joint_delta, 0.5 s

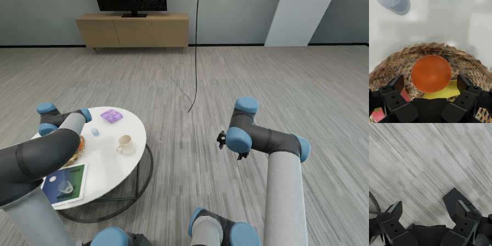R joints -204 -117 116 -88 -90 18, 323 -248 252, -1 -1 -100, -67 -74 1, 85. L joints -154 -60 84 -114 -90 86, 547 665 67, 0 0 -100, -87 -50 0, 85. Camera -90 -20 881, 70 -2 -72, -3 -100 0

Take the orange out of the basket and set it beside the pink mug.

L500519517469500500499
